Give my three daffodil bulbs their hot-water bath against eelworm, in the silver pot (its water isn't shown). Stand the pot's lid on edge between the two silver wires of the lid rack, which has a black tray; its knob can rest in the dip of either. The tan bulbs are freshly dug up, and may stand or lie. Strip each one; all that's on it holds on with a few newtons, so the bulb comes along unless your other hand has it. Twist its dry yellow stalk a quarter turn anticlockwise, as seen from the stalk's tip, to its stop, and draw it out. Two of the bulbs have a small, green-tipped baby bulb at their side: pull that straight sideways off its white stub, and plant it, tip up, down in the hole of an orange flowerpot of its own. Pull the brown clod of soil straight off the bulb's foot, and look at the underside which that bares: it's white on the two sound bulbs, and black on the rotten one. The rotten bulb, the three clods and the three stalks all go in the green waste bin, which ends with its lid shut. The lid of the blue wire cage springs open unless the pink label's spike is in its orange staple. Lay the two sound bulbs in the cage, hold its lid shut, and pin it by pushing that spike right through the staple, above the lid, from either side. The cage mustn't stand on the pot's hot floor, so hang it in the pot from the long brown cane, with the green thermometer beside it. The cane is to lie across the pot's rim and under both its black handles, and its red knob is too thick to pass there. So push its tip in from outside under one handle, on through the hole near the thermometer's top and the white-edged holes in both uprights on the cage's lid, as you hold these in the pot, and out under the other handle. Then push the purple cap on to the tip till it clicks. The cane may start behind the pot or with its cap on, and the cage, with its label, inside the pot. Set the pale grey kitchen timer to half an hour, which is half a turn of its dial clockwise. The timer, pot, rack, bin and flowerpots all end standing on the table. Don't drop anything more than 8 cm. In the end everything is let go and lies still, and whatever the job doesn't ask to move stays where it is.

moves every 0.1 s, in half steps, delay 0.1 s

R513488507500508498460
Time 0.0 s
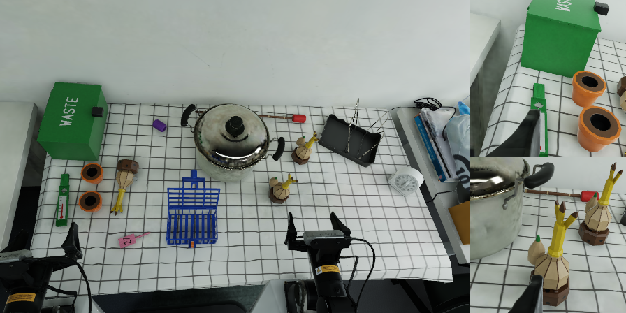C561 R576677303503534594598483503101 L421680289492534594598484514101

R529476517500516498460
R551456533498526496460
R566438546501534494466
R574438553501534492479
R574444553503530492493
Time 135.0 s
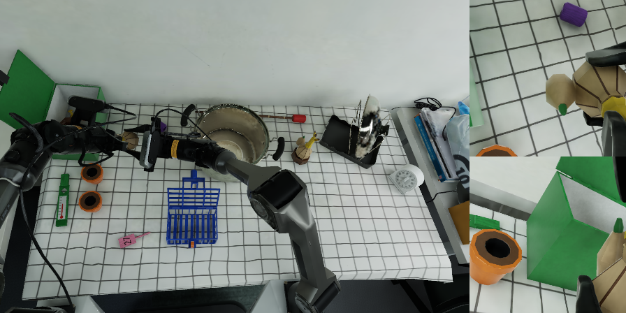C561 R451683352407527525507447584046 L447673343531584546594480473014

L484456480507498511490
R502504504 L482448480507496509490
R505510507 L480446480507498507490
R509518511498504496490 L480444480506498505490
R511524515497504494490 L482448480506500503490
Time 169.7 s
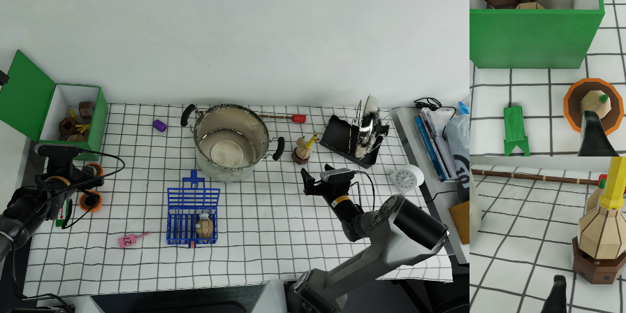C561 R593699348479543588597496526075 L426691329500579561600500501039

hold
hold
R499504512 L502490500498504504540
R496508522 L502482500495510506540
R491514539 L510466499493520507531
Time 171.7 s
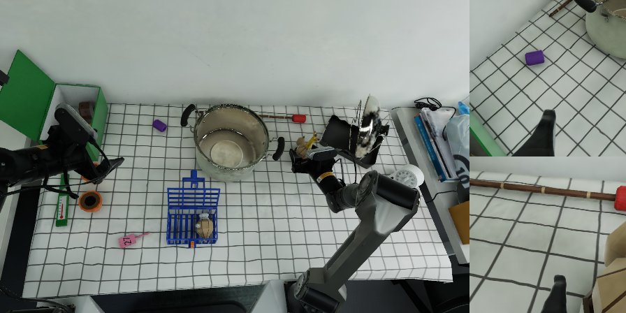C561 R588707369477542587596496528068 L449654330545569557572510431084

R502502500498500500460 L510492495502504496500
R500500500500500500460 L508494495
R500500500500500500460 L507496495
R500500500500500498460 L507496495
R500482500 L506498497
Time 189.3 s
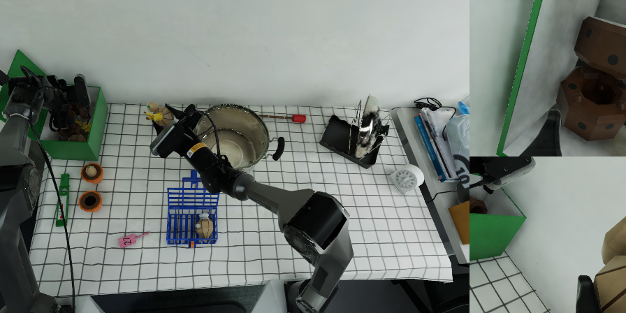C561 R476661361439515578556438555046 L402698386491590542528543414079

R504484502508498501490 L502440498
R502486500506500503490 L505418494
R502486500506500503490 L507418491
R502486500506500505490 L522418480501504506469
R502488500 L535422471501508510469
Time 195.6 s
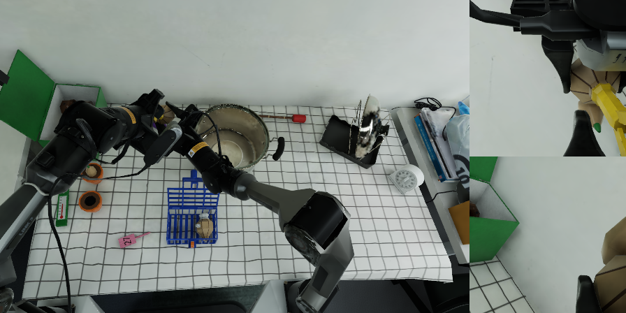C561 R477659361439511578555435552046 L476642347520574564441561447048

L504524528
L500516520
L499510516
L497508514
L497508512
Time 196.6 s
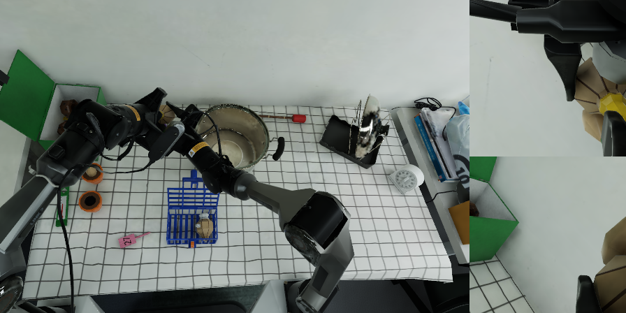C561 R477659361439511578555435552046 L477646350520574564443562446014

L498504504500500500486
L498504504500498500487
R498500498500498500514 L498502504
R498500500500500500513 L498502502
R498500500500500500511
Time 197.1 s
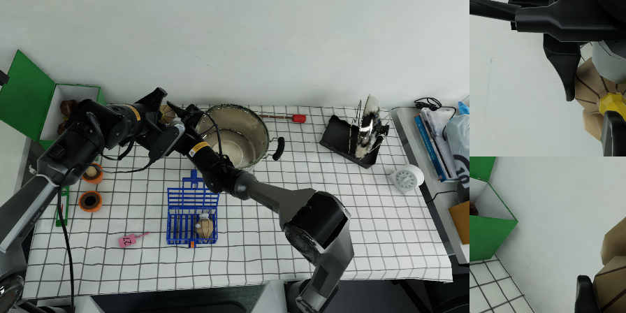C561 R477659361439511578556435552052 L477646351520574564443562446014

L500494500
L500490498
L500492498
R500502502502496502500 L500492498
R500504502506494505500 L500492498
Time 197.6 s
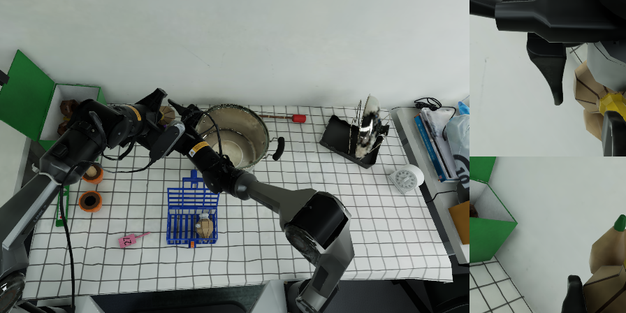C561 R477658361439510578556435552058 L476647351520575563444562445014

R498502500511488511500 L500492498
R502508500513484513500 L500494498
R502512500511484513500 L500494498
R502514500509486511500 L502496498
R502514500503492506500 L502496498
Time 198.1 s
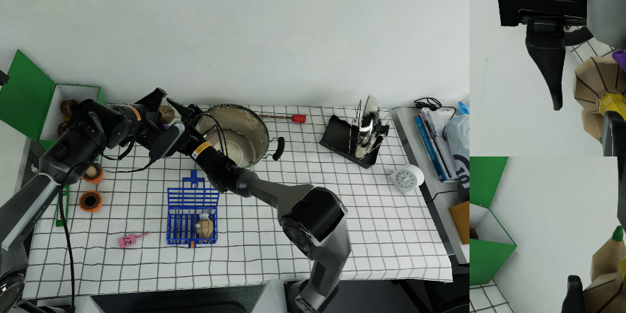C561 R476656361431498573556435551058 L476647351520574564444562445014

R504516500
R504518502498498500460
R504518502498500498460
R506516505498500498460
R506516505496502498460
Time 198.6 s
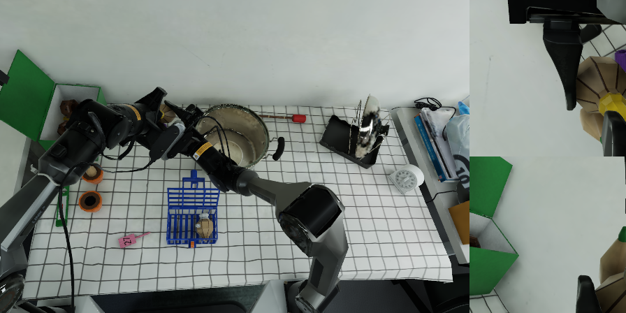C561 R476656360429495570556435552046 L477646351520574565444563446013

R506516505496502498460
R504514504 L498502500490472477490
R504514504 L498502500482446454490
R504512504 L498502500476426436490
R504512504 L498502500472418429490
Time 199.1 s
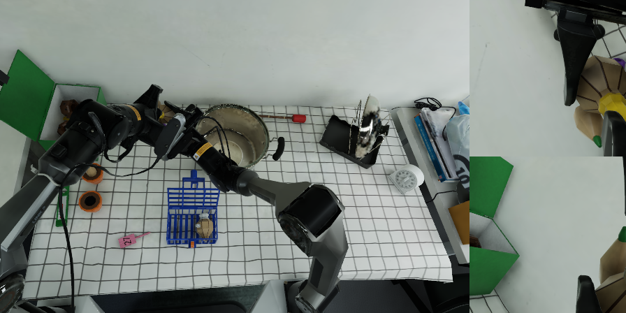C561 R475656360429495570556435552046 L476647351520575564464566434013

R504510504 L500502498472416427490
R504510504 L500502498472414427490
R504510504 L500502500472414427490
R504508504 L498500500472414427490
R504508504 L498500500472416427490
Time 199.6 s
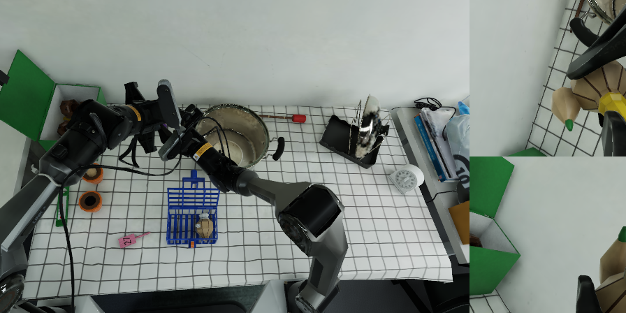C561 R476657360429495570556435552046 L473648351519577561541550424013

R502504502 L498500500472416427490
R495486493 L500498502482444450490
R489476489506496505490 L498498504492470473490
R489476491506496505490 L498498504504506504490
R491476491506496505490 L498496504510524521490
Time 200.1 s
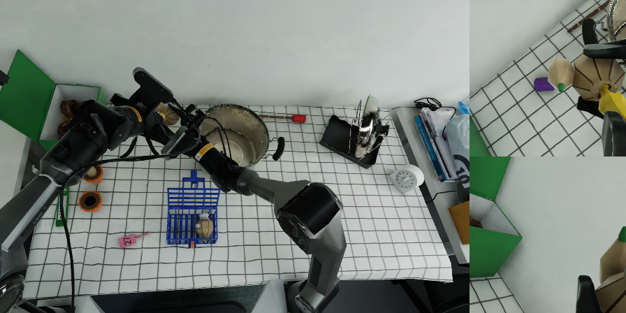C561 R478661362431500572555436553046 L473649349521579558581520444013

R493478493506496505490 L496490502510522519490
R495478493506498505490 L496484498509514513490
R494480495506498505490 L495474493509504507490
R496486496 L493466491512500505490
R498492498 L491460489512498505490
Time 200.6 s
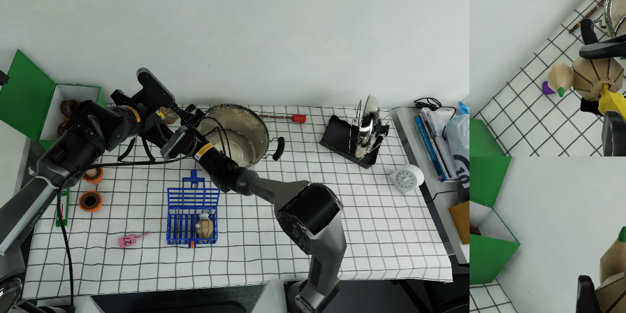C561 R477659361430497571556436552046 L472647348520578560573529438013

R500502500 L489460487510496503490
R500504500 L493470489508498503490
R500504500 L499476490
R500504500 L499480490
R500504500 L499480488
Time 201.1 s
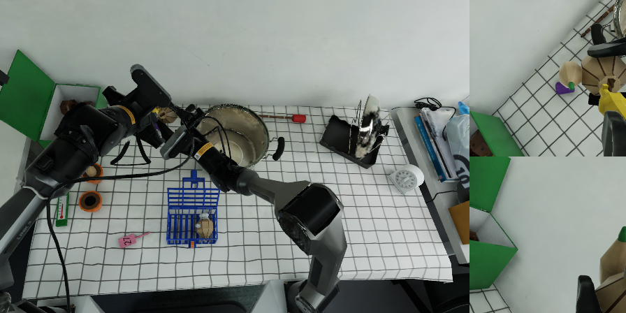C561 R477658361430496571557436552046 L470641346517575564573534441013

R500504500 L499482488
R500504500 L503486492
L503486492
L503486492
L503486492
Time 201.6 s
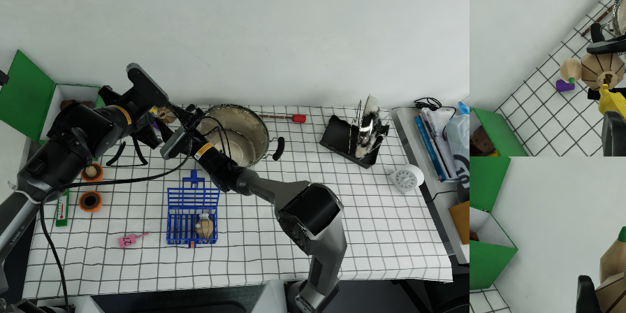C561 R477658361430496571557436552046 L469638344517575564574534441014

L503490494
L504494498
L504496500
L504498500
L504498500
L504498500
L504498500
L504498500
hold
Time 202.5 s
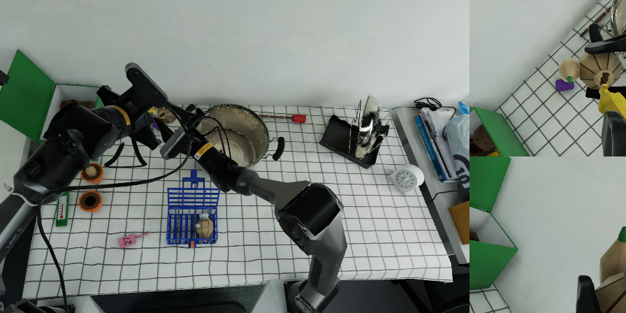C561 R477658361430496571557436552046 L469637343517575564573534441014

hold
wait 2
R496506504501494494490 L486506519502500504490
R489510507501488488490 L471514536503502510490
R482518504503480484490 L453526550503504516490
R479522508504478482490 L445540559500504520490
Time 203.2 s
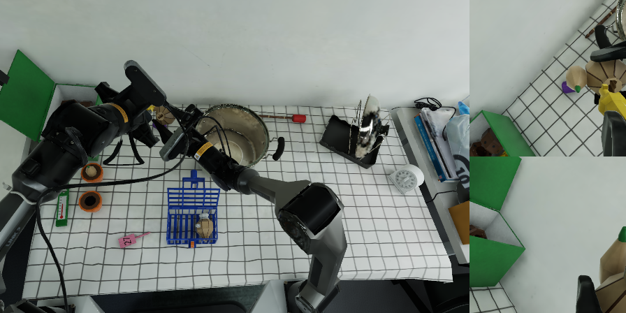C561 R475659361426498568551433554046 L467636346516574566571538441014

R477526506502476482490 L443548559498504522490
R476526502502476482490 L443552557496502520490
R476528498502476482490 L441552555495502516490
R476528498502476480490 L439554553493502515490
R486520501501484486490 L459540537495502510490
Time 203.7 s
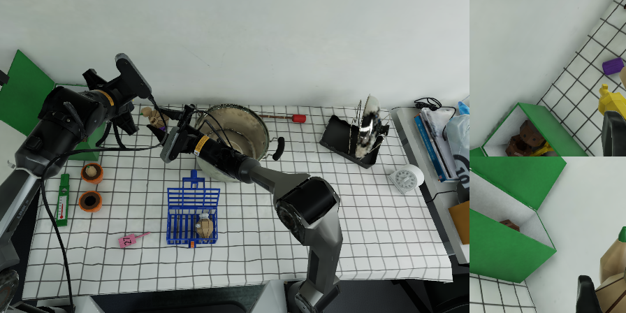C561 R469664360416507553531426559046 L454644357506575565563548439014

R488520499501484486490 L461542537495502508490
R488522499501484486490 L456548542493502507490
R486526497504480482490 L445556549493502509490
R490520501501486488490 L461546537493500505490
R492520499501486486490 L464546539496500504490
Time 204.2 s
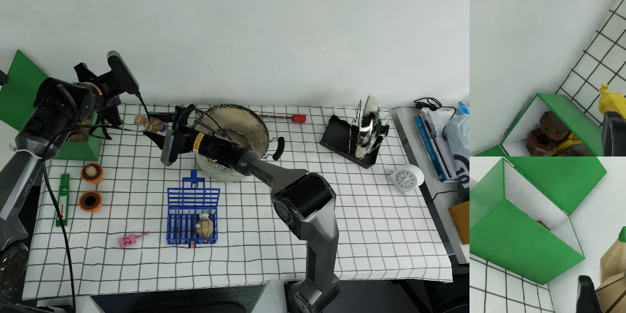C561 R466669357410515540514422560046 L445651365501577563556552436014

R492520499501484484490 L462548547496502502490
R492524497504480482490 L453556556498502504490
R496518500501488486490 L464546539
R496520500501488486490 L466548539498502502490
R494522497503486486490 L462548545500502502490
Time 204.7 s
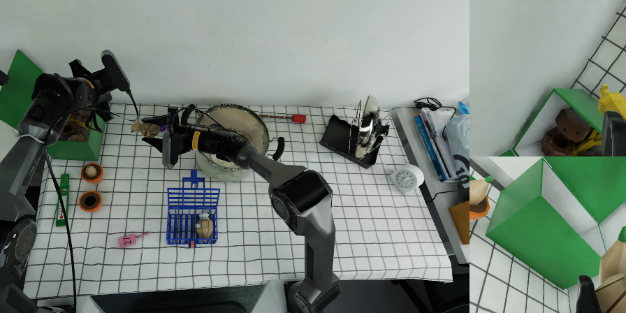C561 R463673355407524529497419559046 L437659373498578563553554434014

R492526495504482482490 L453556554502502504490
R496518500501488488490 L464546539
R498514500501490490490 L461548537500500502490
R498512500501492492490 L452550538502500504490
R496512498501490492490 L442556543503498506490
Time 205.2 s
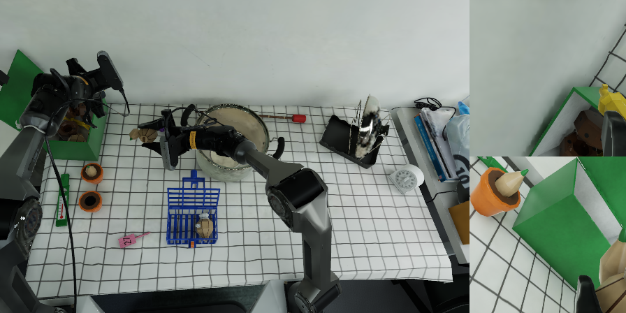C561 R462678353408534519481419555046 L429668383496576564548558434014

R498508500499494494490 L455546530
R500502504 L452546526502498504490
R499498506 L444548525501498508490
R499496506 L440550525501498508490
R499496506 L436554520501498508490
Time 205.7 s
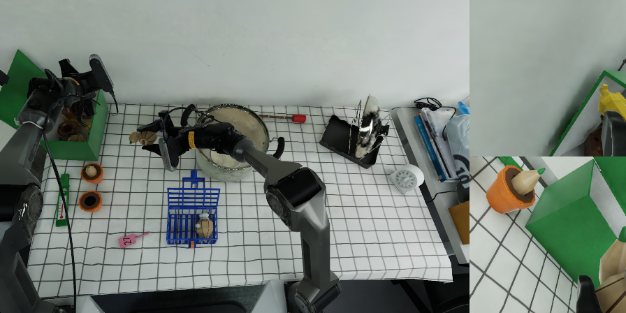C561 R461680352408537516476419554046 L420675388492575566544562435014

R499496506 L434554516501498510490
R499496506 L443548511499498508490
R501498506 L453548504497496506490
R502498504 L466554497496496504490
L474560494492496501490
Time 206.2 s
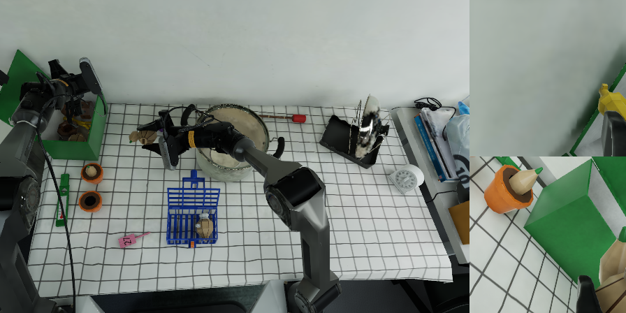C561 R461680352408537516477420555046 L411680392487571570539568438014

L483564490490498499490
L485568487490498499490
L487576485488498499490
L487584483486496497490
L490598481484496495490
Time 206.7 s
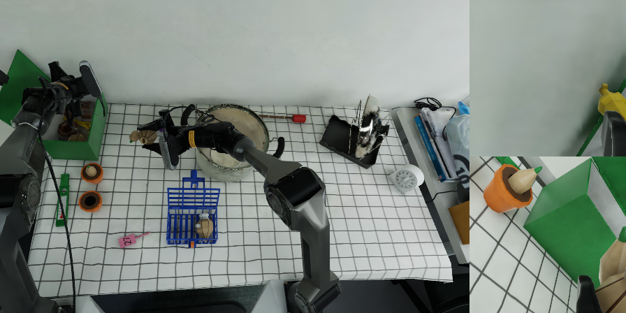C561 R461680353408537516477420555046 L409682394486567573537572441014

L490610477482496494490
L490618477482496494490
L490628479480494494490
L490626479478494494522
L490624479478494494522
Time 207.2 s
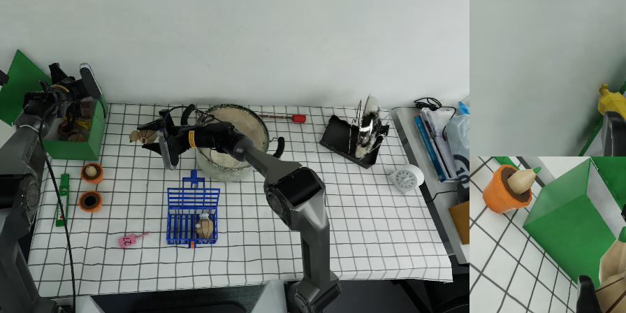C561 R461679353408537516478420555046 L409683394486565575537573443016

L490620477476496494516
L492588477480496494500
L492588477480496496500
L490588477480496494500
L492588477480494494500
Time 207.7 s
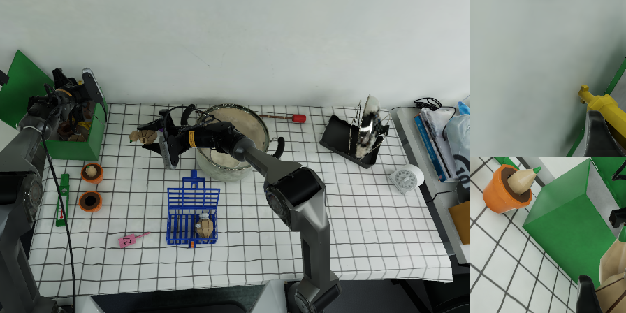C561 R461679353408537516478420555046 L409688394486566573537572441034

L490570477480496496500
L490552477480494494500
L490528475480496494500
L490504475480496494500
L494488473486496499511
L498472472492496499511
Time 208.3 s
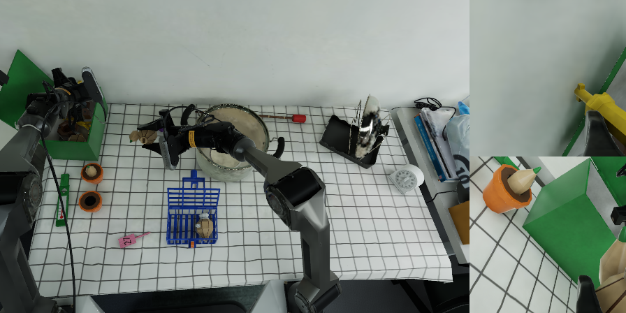C561 R461679353408537516478420555046 L409687392486571569537568437040

L509462471506498503505
L517464465513500507500
L530474460521508508500
L540476459530514507500
L546478456534522499500
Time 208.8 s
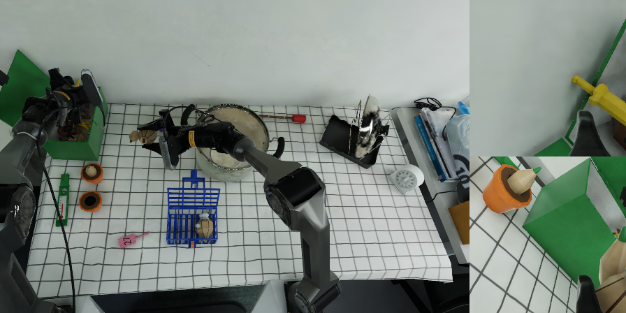C561 R461679353408537516478420555046 L412679386484564575531576443045

L551478450535526493500
L555482441529534487500
L558484433522538482500
L537490449513526485500
L531494445507524485500
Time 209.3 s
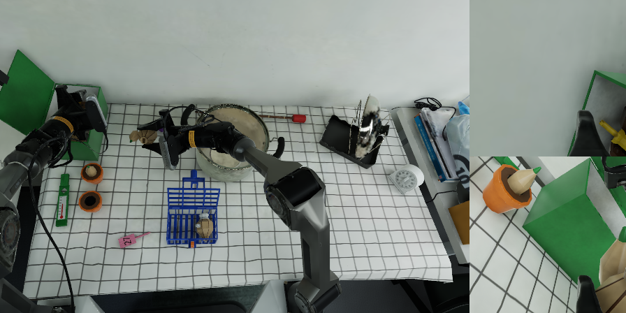C561 R461679353408537516478420555046 L423674376505545589523586455045

L530498434503526484500
L530500430501526484500
L535502427497526484500
L537504423496524482500
L539506417494526481500
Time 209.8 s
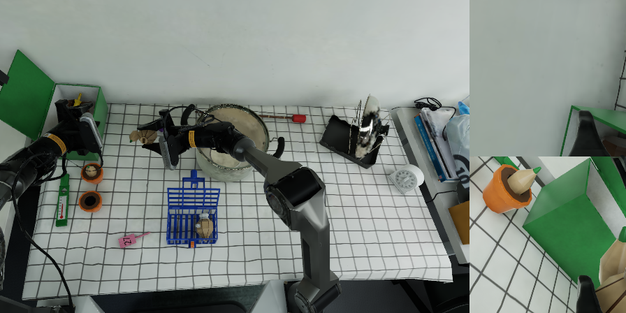C561 R461679353408537516478420555046 L432671362528540587521586454045

L527508440493518485500
L527510442491516487500
L527510440491514487500
L528512438491514487500
L525512446491514487500
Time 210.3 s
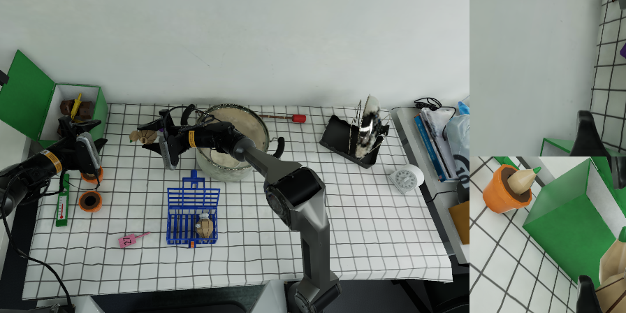C561 R461679353408537516478420555046 L440671350544539581519584449045

L518510459491510489500
L513510465491506489500
L511510471491504491500
L508510475493502491500
L506510476493502491500
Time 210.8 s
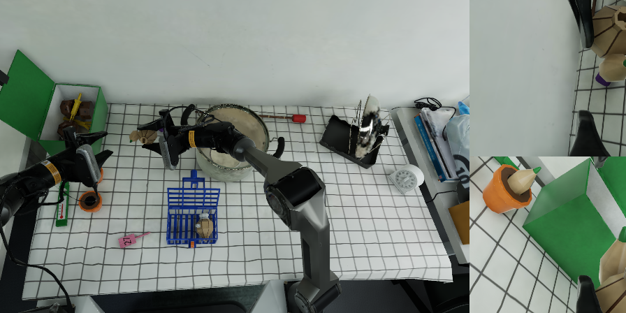C561 R461679353408537516478420555046 L444671344552539576518582445045

L504510478493502491500
L504510480493500493500
L506510480493500493500
L504510482493500493500
L501510488493498493500
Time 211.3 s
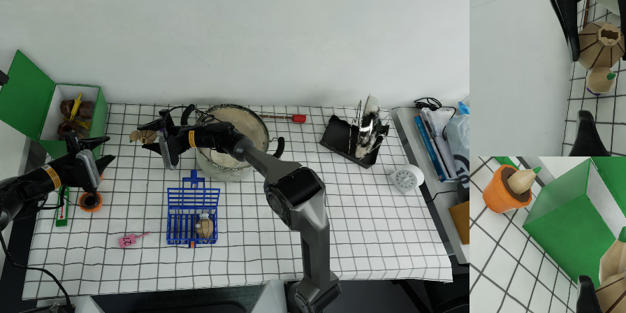C561 R461679353408537516478420555046 L446671341555539574518581444045

L499510492495498493500
L497510494494496495500
L495510493494496495500
L494510495494496495500
L494508497496496496500
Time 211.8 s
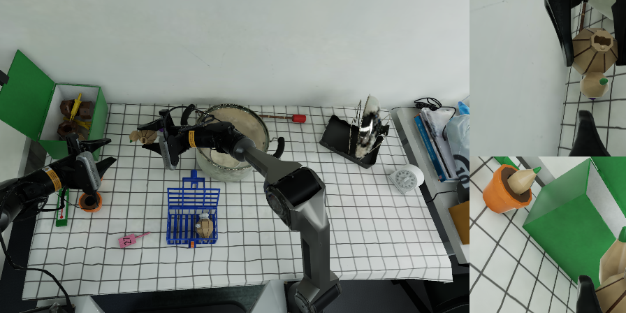C561 R461679353408537516478420555046 L446671340556539573519580443045

L496504500
hold
hold
hold
hold
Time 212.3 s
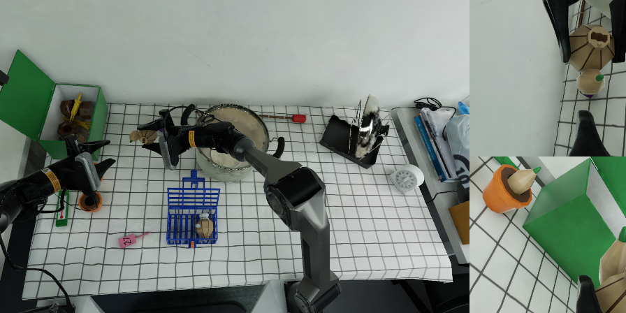C561 R461679353408537516478420555046 L446672339556539573520579442045

hold
hold
hold
L505506507
L513508515
L522514528502502500500
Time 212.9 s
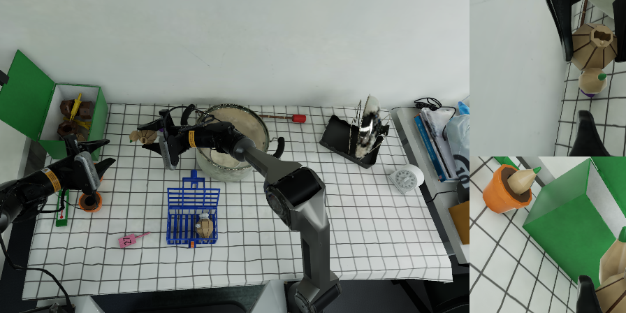C561 R461679353408537516478420555046 L446672340555539574522578442045

L529518541506504503500
L532520551508502503500
L531520553508502503500
L531518553508502503500
L532518551508502505500
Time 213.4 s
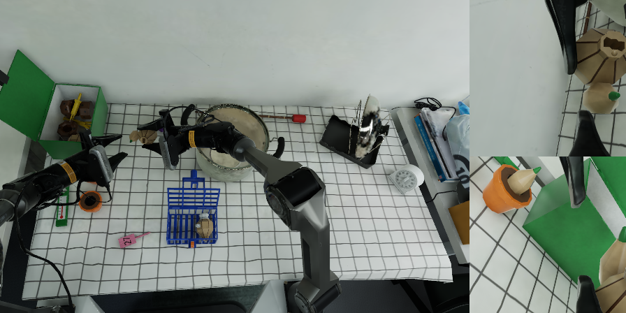C561 R461679353408537516478420555046 L452677347557536573523579443045

L526514542508502505500
L523512536506502505500
L518508526506500505500
L514506519504500504500
L509502513504502504500
